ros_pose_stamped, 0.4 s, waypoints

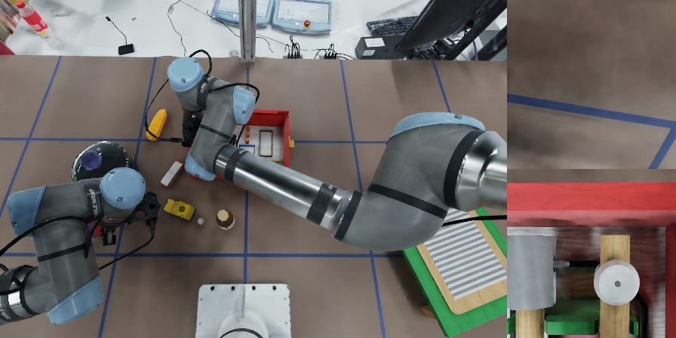R 567 121 71, 0 0 -100, 5 100 0, 23. L 282 388 101, -12 56 -82, -98 -20 0, 50. Camera 188 -20 788, 36 -1 -93, 0 -100 1
right_pose: {position: {x: 0.5669, y: 0.1209, z: 0.0706}, orientation: {x: -0.025, y: -1.000, z: 0.000, w: 0.001}}
right_gripper: {position: 0.0228}
left_pose: {position: {x: 0.2824, y: 0.3877, z: 0.1007}, orientation: {x: -0.740, y: 0.602, z: 0.231, w: 0.188}}
left_gripper: {position: 0.0495}

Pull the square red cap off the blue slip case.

right_pose: {position: {x: 0.5670, y: 0.1213, z: 0.0648}, orientation: {x: -0.024, y: -1.000, z: 0.000, w: 0.001}}
right_gripper: {position: 0.0000}
left_pose: {position: {x: 0.2825, y: 0.3879, z: 0.1008}, orientation: {x: -0.740, y: 0.603, z: 0.231, w: 0.188}}
left_gripper: {position: 0.0098}
